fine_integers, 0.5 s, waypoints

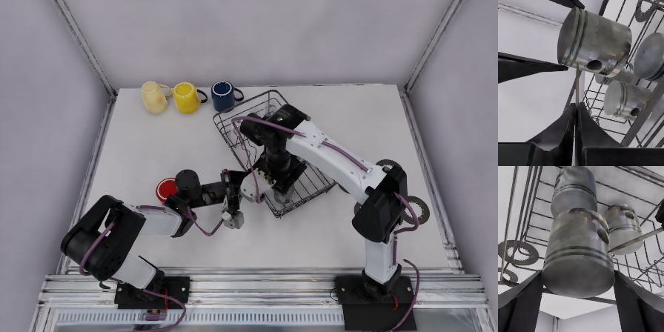R 272 -61 190, 1 1 -100, 61 79 1, 59. L 266 19 174, 20 -98 -2, -34 -5 -94, 2. Camera -156 7 954, 51 3 -86, 0 -100 -3
27221,-6068,18992,10140,29665,123,5915,26598,1942,17437,5939,-20934,21228,157

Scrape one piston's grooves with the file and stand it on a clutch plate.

27029,-5904,18992,10124,29675,-3,1835,26292,1832,17469,6901,-19858,20616,0
